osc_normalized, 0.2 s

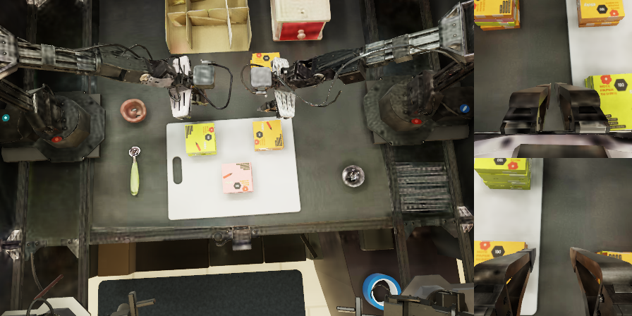R 28 -67 84, 0 57 -82, 100 4 2, 40. L 40 81 83, -1 -56 -83, -100 3 -1, 4. Camera -312 13 1002, 20 -1 -98, -5 -100 0

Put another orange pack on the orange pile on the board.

[0.221, -0.241, -0.050, -0.047, 0.009, -0.007, -0.39, 0.225, -0.187, -0.038, -0.037, 0.011, -0.010, 0.89]
